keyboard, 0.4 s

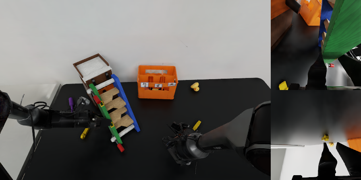R 214 581 266, 49 66 57, -75 -2 66, 30. L -147 534 298, 84 49 22, 51 -58 -63, 51. Camera 628, -3 76 65, 100 4 0

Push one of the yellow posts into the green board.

R> d1 L> f1 x10
